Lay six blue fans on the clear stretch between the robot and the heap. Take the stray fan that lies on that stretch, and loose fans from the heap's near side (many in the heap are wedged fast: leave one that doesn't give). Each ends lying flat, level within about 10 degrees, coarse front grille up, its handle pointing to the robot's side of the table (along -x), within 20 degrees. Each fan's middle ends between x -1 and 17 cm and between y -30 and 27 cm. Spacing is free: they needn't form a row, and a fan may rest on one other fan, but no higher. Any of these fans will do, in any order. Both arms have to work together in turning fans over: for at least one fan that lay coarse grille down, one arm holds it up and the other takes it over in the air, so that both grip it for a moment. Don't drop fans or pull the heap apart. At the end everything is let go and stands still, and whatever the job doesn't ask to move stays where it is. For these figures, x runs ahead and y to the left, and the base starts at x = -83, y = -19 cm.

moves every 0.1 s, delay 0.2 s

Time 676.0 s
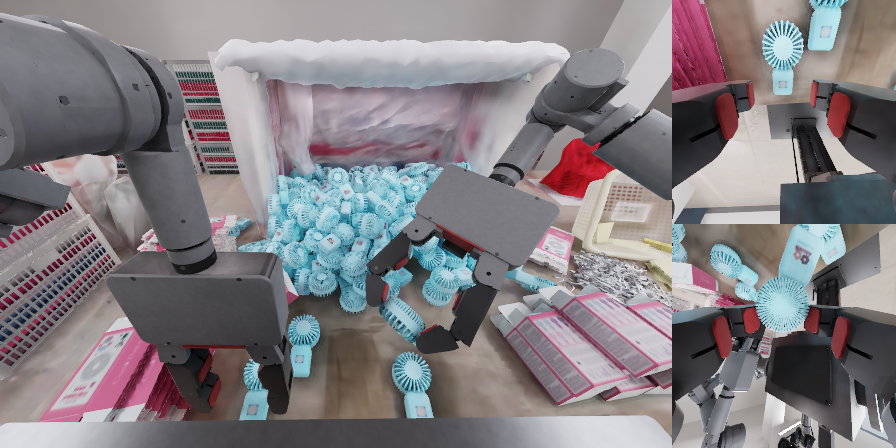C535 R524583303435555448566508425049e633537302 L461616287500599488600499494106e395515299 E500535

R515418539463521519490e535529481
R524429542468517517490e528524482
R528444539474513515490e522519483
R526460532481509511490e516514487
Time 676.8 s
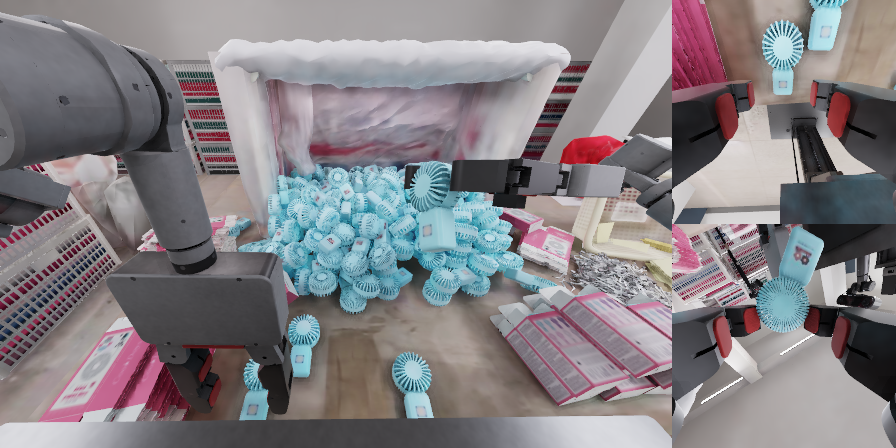C535 R535533327406483471533460415049e654555291 L461616287500599488600499494106e395515299 E500535

hold
hold
L508498501501502497500e498501501
L527494504501506489500e491506504
L551486509502512480500e482514507
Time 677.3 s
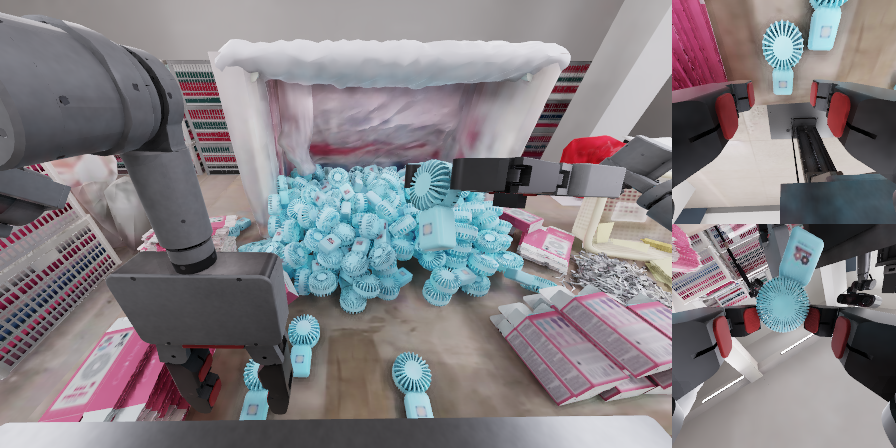C535 R534533327406482471533460415049e655555291 L462616287501599488600499493106e394516299 E500535

L571471514505516471500e475520509
L581452519509518465500e468526509
L582432524513518461500e466530508
L574413530516516460500e464533506
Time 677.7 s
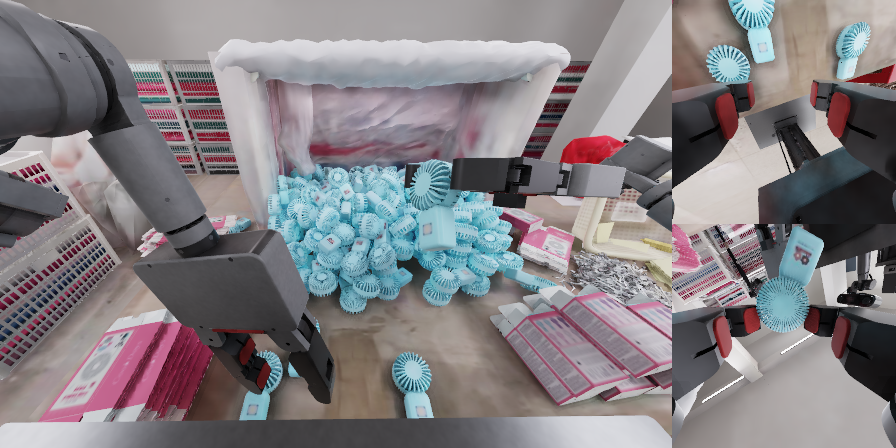C535 R534533327406482471533460415049e655555291 L486607291532594490590467473106e386522302 E500535

L559400534519513461500e466533503
L539398534521509465500e469532500
L520405532521505470500e473528498
L507424525517502478500e480521497
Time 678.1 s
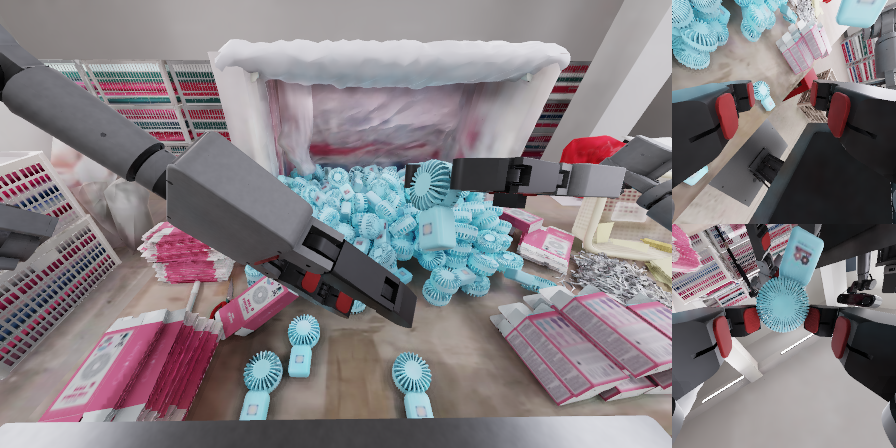C535 R534533327406482471533459415049e655555291 L515569303577563498551436442106e372535304 E500535

L502454515510501487500e489512498
L500483506504500495500e496505499
L500498501
hold
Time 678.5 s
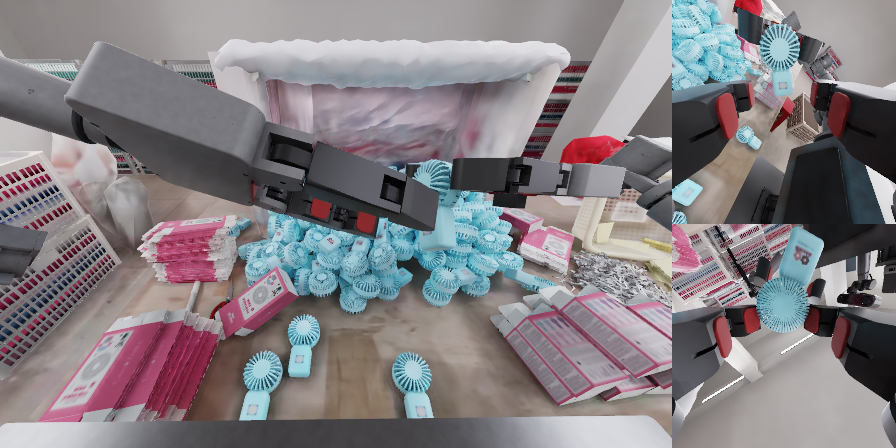C535 R534533327406482471533459415049e655555291 L518542312592539506531439427106e364543303 E500535

hold
hold
L515505503498500501500e512498505
L544516506496501501500e533495513
L550520505497501501500e537496513
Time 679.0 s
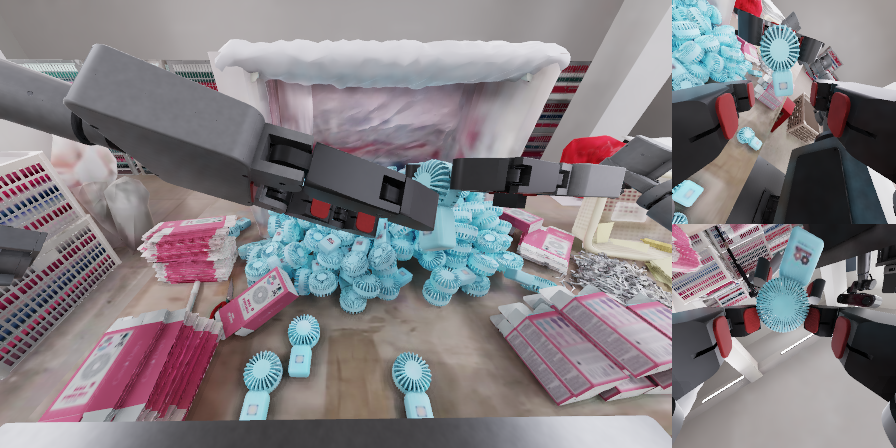C535 R534533327406482471533459415049e655555291 L519542312592539506531439427106e365543304 E500535

L526511501e520498507
L506503499
hold
hold
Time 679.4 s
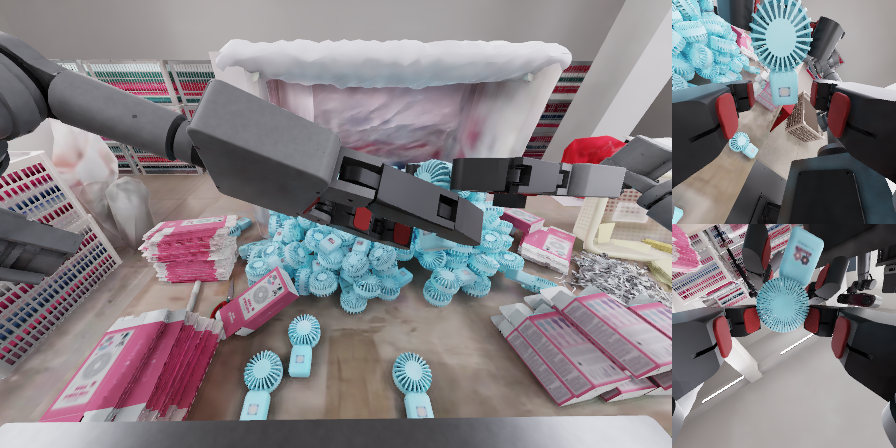C535 R534533327406482472533459415049e655555291 L533548313591541504531437429106e375542307 E500535

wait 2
L500500501499500500460
L500500500500500500460
L500501500500500500460
L500500500500500500460
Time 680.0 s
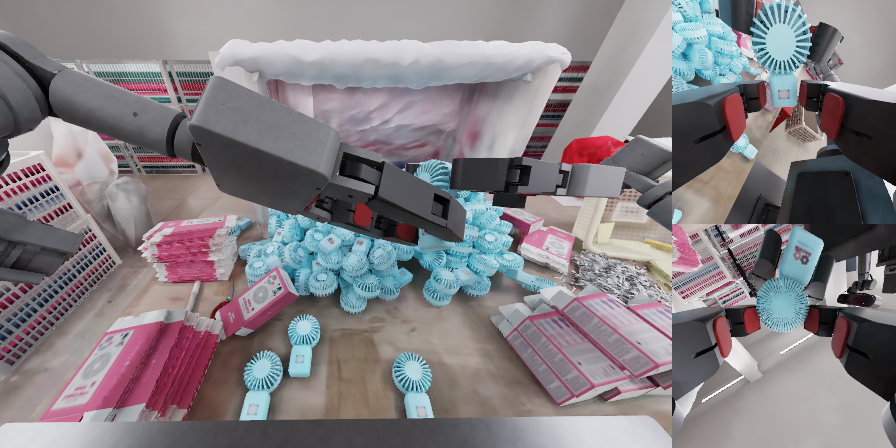C535 R534533327406482472533460415049e655555291 L533548314591540504531437429060e375542307 E500535

L500500500500500500460
L500500500500500500478
L500500500501501500485
L500500500501501500485
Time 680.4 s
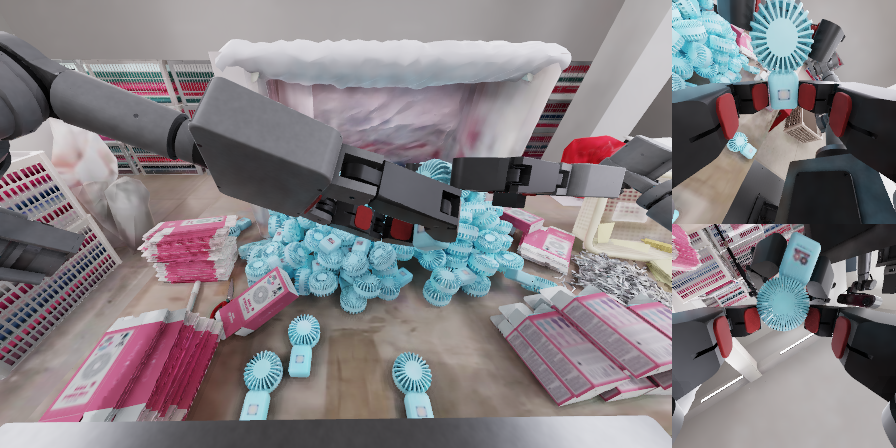C535 R534533327406482471533460415050e655555291 L533548313591540504531436430024e375542308 E500535

L500500500501500500485
hold
hold
hold
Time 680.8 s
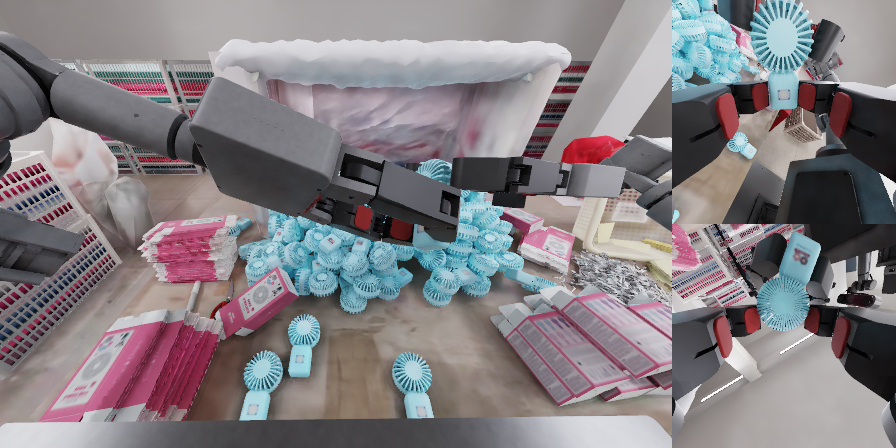C535 R534533327406482472533460414050e655555291 L533548313591540504531436430024e375542308 E500535

hold
R500500500499500500540
R500500500500500500540
R500500500500500500540
R500500500501500500522
R500500500501500500529
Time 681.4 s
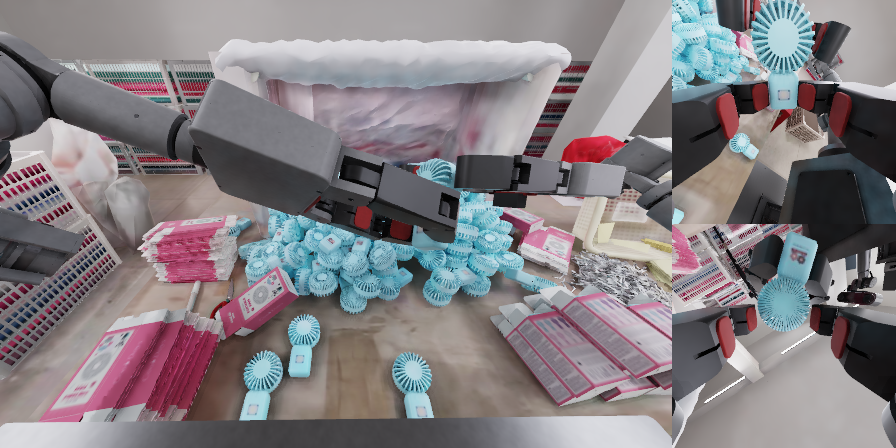C535 R534533327406482472533458416085e655555291 L533548314591541504531438428024e375542308 E500535

R500500500501500500507
hold
hold
hold
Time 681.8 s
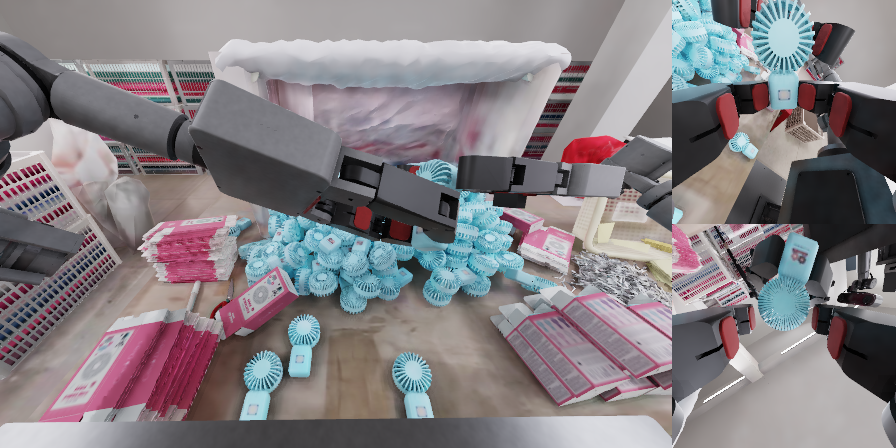C535 R534533327406482472533459415106e655555291 L533548314591541504531437429023e376541308 E500535

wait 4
L502513496496500503490e506497501
L504546487488499513490e519490503
L500585475480496525490e537482504
L486614464475492535490e551477502
L466622457474488542490e560475497
L445616455478485546490e565475491
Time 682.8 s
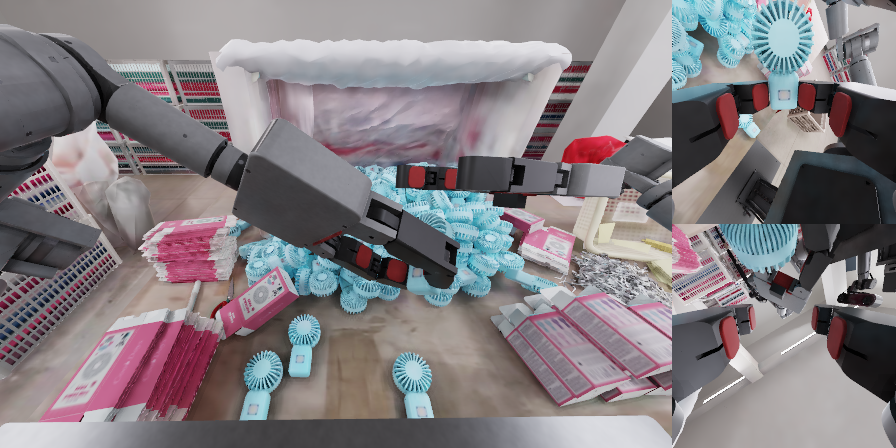C535 R534533327406482472533459415106e655555291 L533573307578563497551433446023e387536308 E500535

L430594461484482545490e562479486
L426569468490482541490e555484483
L438544478495485532490e543490484
L461522488498491519490e526495489
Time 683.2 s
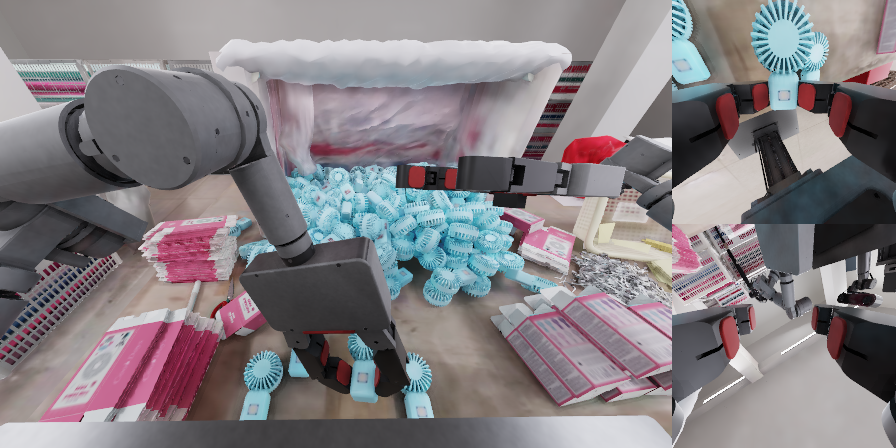C535 R534533327406482472533459415106e655555291 L509618290527595486594471480023e412527305 E500535

L485507496500497507490e509498496
L497501499
hold
hold
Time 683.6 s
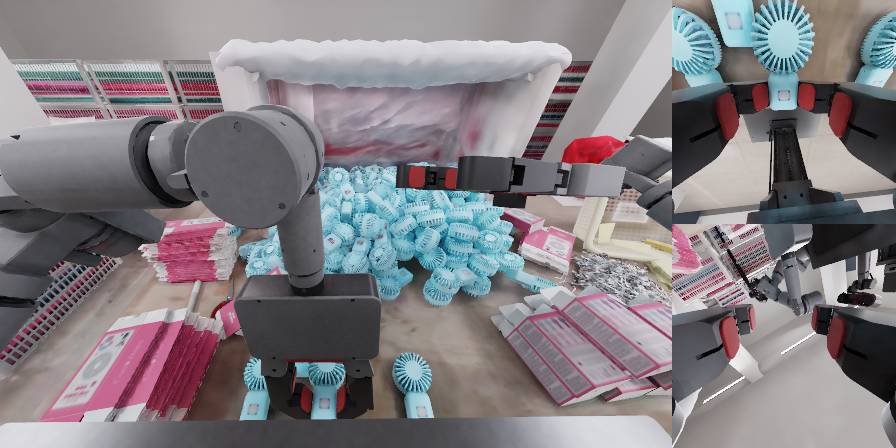C535 R534533327406482472533459415106e655555291 L495627286505599485599494492023e422525301 E500535

hold
L500505500
L500510500
L500510500
L500509500
L500506500
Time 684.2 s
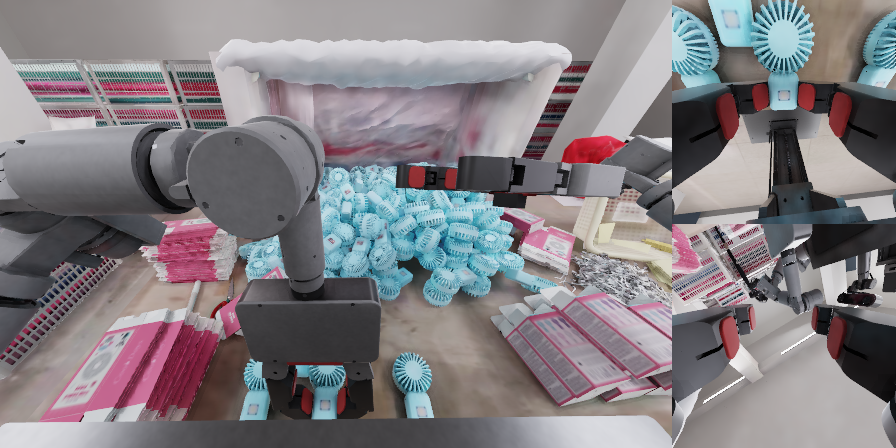C535 R534533327406482472533459415106e655555291 L495629286505599485599493492023e422526301 E500535

L500504500
L500502500499500500540e500495497
L500501500499500500540e500494497
L500500500500500500540
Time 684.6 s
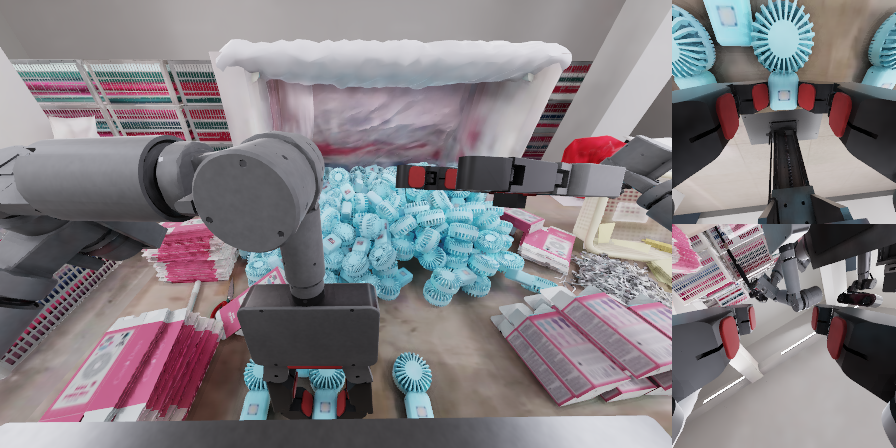C535 R534533327406482472533459415106e655555291 L495631286505599485599494492023e422526302 E500535

L500500499500500500540
L500500500500500500540
L500500500500500500516
hold
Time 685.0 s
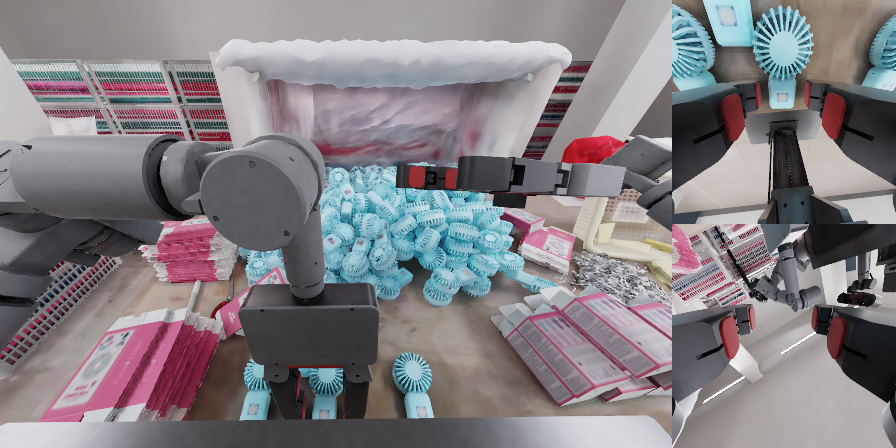C535 R534533327406482472533459415106e655555291 L495632286505599484600493493097e422525301 E500535

hold
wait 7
L499483500
L498467500
L498462500
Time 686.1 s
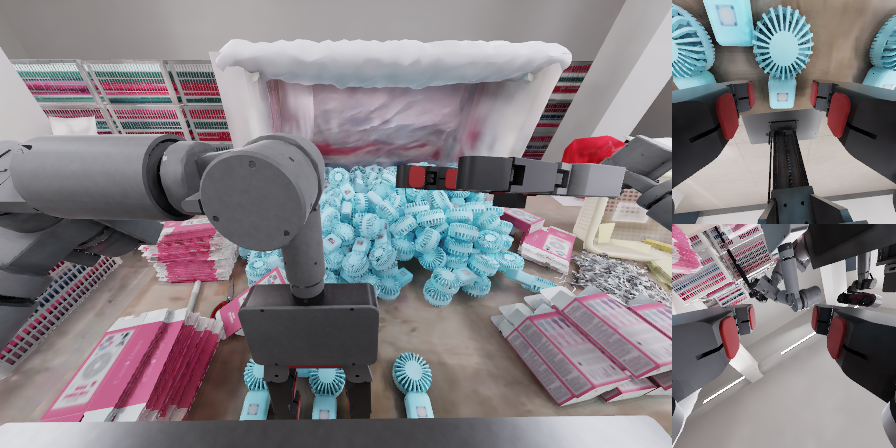C535 R534533327406482472533459415106e655555291 L495630286505599484600493493106e422524301 E500535

L497463501
L498459500
L499455500
L499473500e505484486
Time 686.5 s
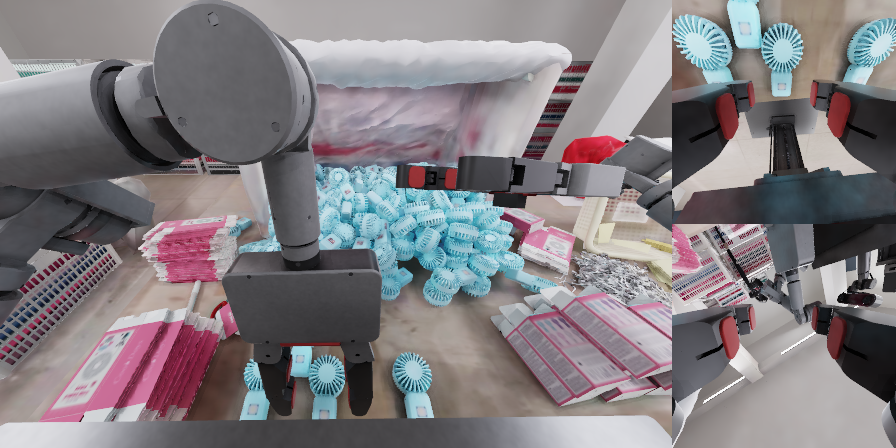C535 R534533327406482472533459415106e655555291 L494614286506599484600493493106e422518297 E500535

L499494500e501492493
hold
hold
hold
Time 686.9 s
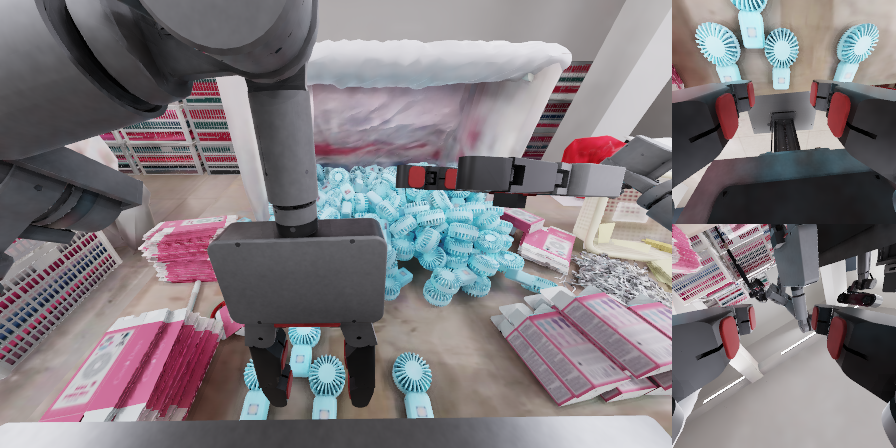C535 R534533327406482472533459415106e655555291 L494605286505599484600494493106e424513292 E500535

L501500503501501500500e500500500
L501498511503504498500e498498500
L501496523506508497500e493497500
L501494533509511496500e492496500
L501491542511513495500e488495500
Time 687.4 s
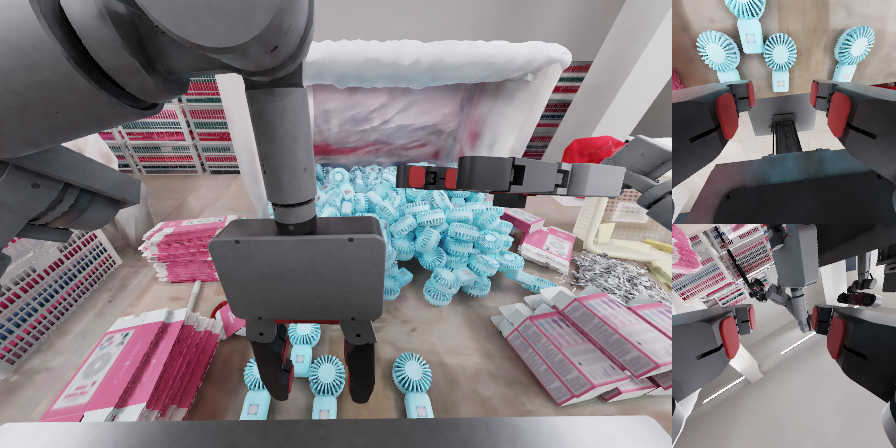C535 R534533327406482472533459415106e655555291 L494605289506599487599492488106e423512292 E500535

L501487549513515495500e486494500
L499483553515517496500e486494500
L497480556516518497500e484494499
L495477557516519498500e484493499
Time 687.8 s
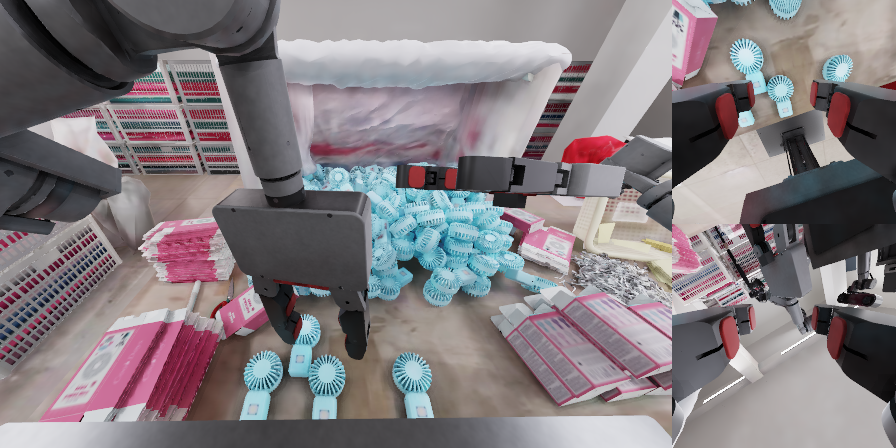C535 R534533327406482472533459415106e655555291 L495600307512599502593490466106e418510292 E500535

L494475555517519499500e484494499
L492474552517517501500e484495499
L491474548516515502500e487495498
L492475541514514502500e487496498
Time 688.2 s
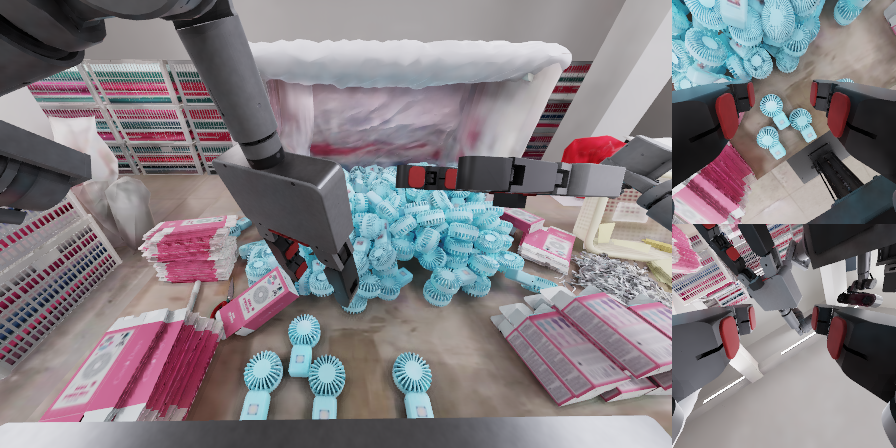C535 R534533327406482472533459415106e655555291 L492590331517596522579499439106e411508292 E500535

L492478533511511502500e490497498
L494484525508508502500e493497498
L496491515505505502500e497499499
L498496505e499500500
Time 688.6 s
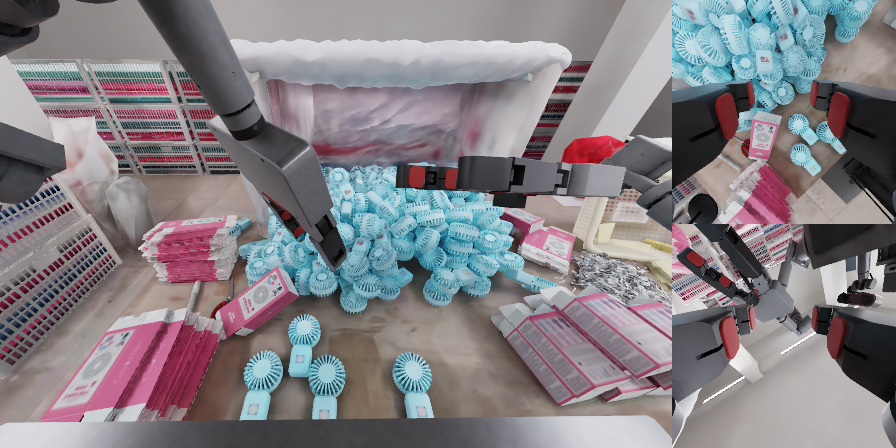C535 R534533327406482472533459415106e655555291 L489581347520591536566514427106e406506291 E500535

hold
hold
hold
hold
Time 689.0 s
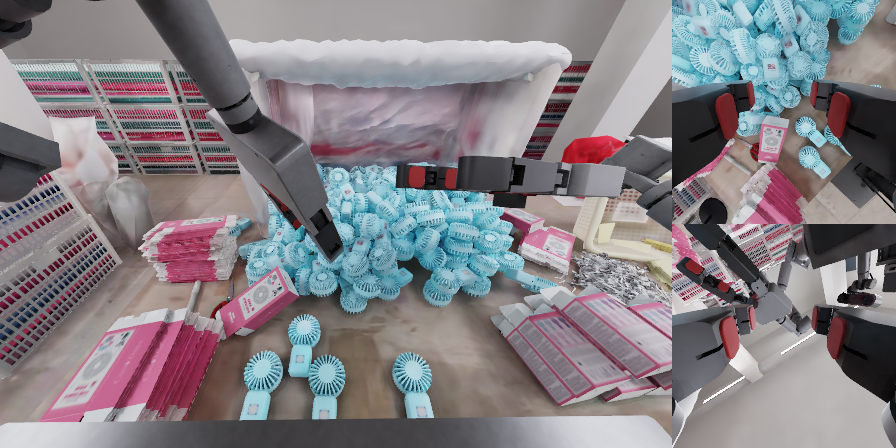C535 R534533327406482472533459415106e655555291 L488579349520590538564518425106e406506291 E500535

L501504505500499500470
L503508509500499500470
L503509511
L503508511501499499510
L503508511
L502506508
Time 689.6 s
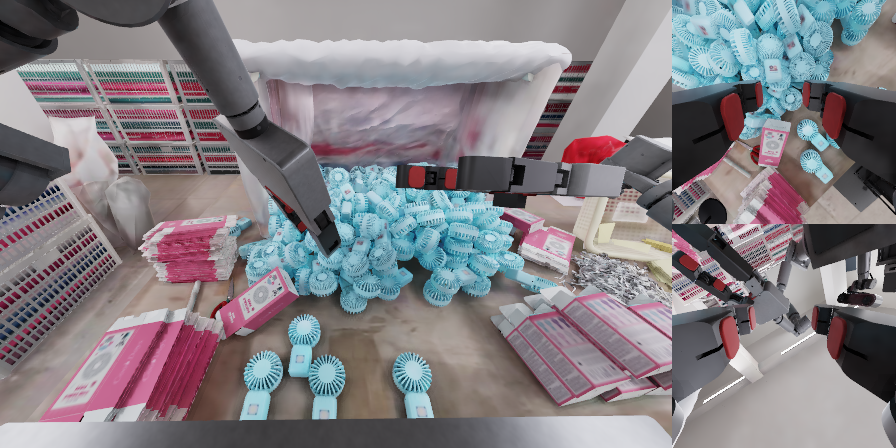C535 R534533327406482472533459415106e655555291 L489581353520590539565518426077e406507292 E500535

L502506508500499500507
L502508510
L503509511
L503508511501499500506
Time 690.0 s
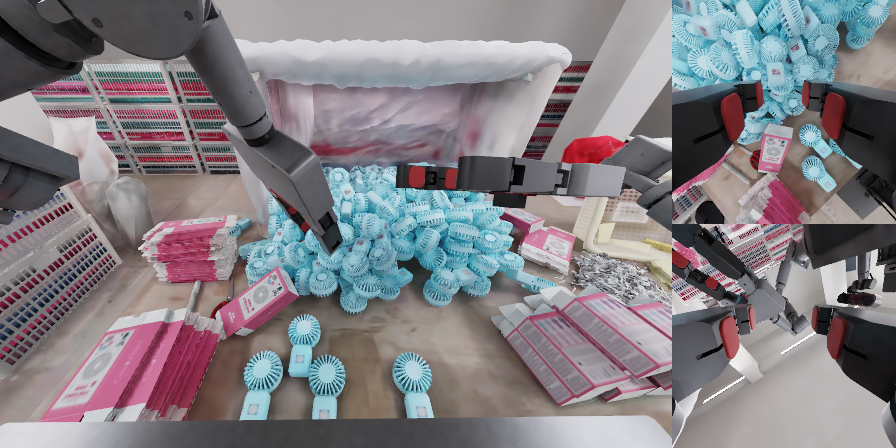C535 R534533327406482472533459415106e655555291 L490584357520590540566518427072e407509294 E500535

L503508511
L502506508
L502507507
L502508510500499499506
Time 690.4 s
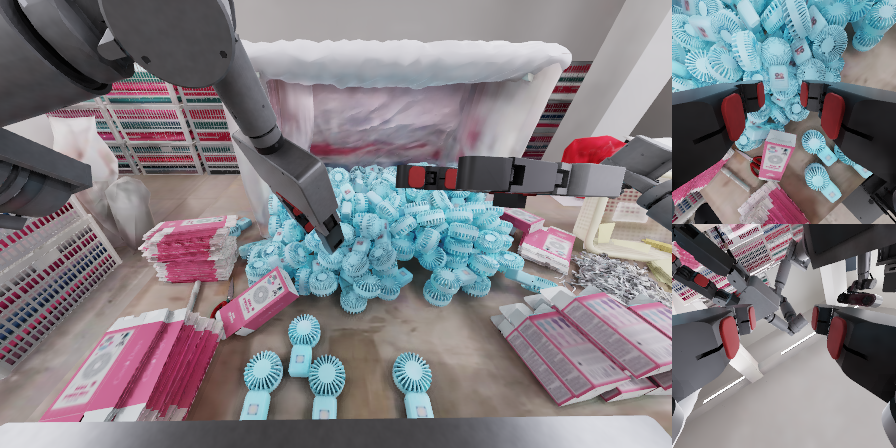C535 R534533327406482472533459415106e655555291 L491588361520589541567518428070e409511295 E500535

L503509511e500502501
L503509511e502501500
L503508511501499500507
L502506508
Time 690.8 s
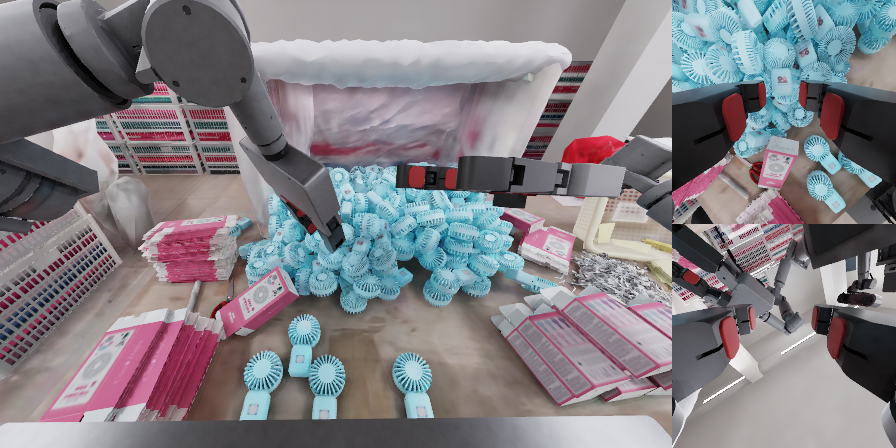C535 R534533327406482472533459415106e655555291 L492591366520589541567518428072e409513296 E500535

L502508505
L503511506500500500506
L502509505
L502509504
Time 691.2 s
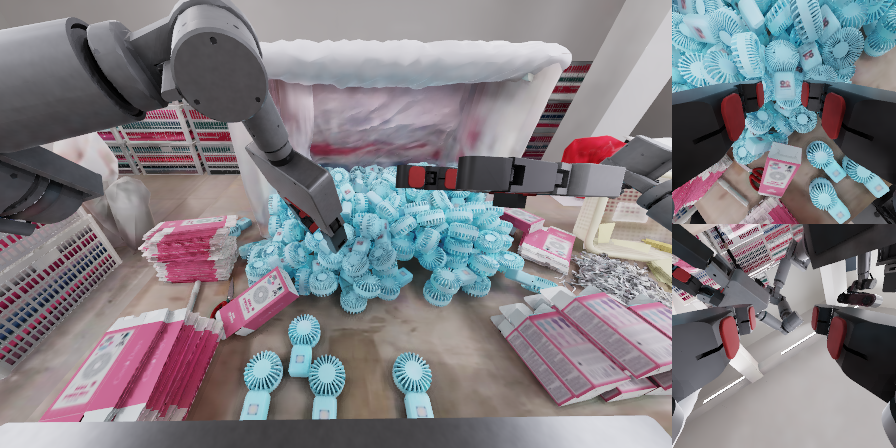C535 R534533327406482472533459415106e655555291 L493594369520589542568519429076e411514297 E500535

L502511505
L502510505500500500506
L502510505
L502511505
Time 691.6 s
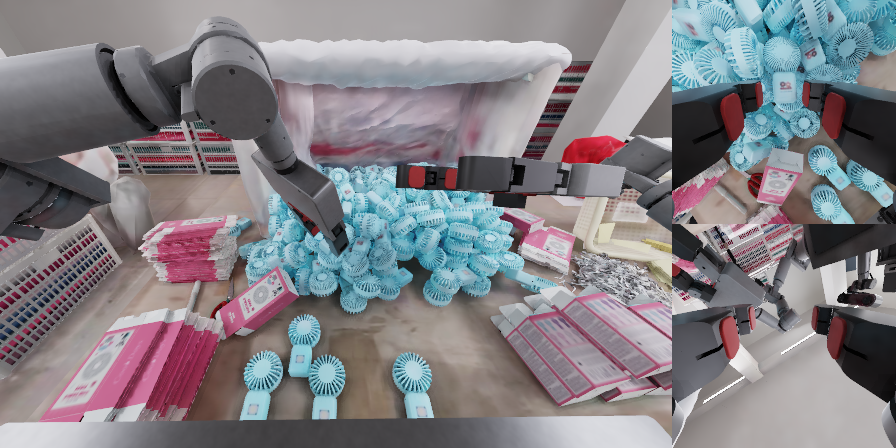C535 R534533327406482472533459415106e655555291 L494598371520589542568519429077e411516299 E500535

L502510505500500500506
L502508504
L501505503500500500460
L499501502500500500460
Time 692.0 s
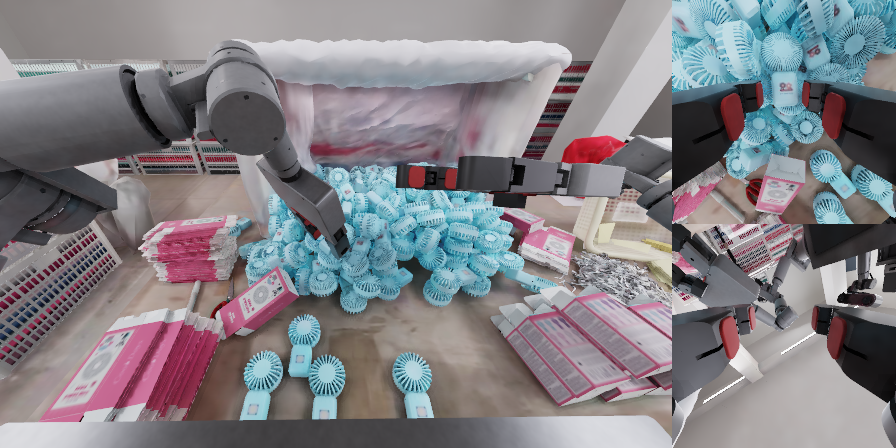C535 R534533327406482472533459415106e655555291 L495603373520589542568519429072e412518300 E500535

L500493499500500500460
L501486497500500500481
L502478496500500500494
L503473494500500500494
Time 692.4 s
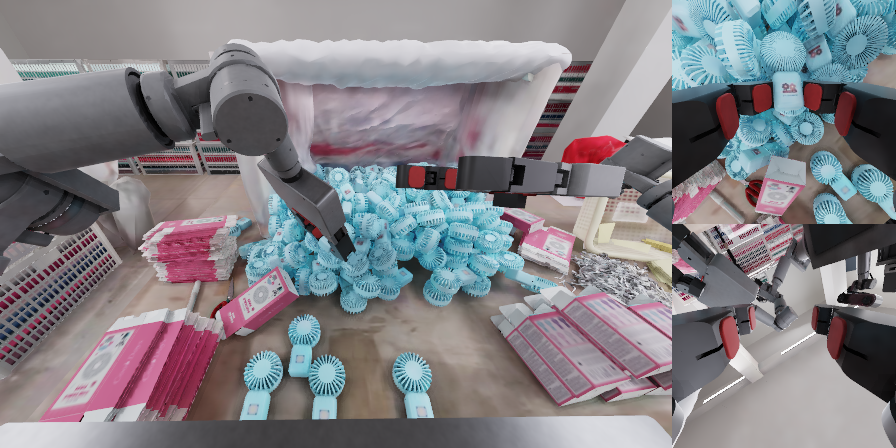C535 R534533327406482472533459415106e655555291 L495602373520589542568518429015e413518300 E500535

L501471485500500500494
L500470477
L499471474
L500471474
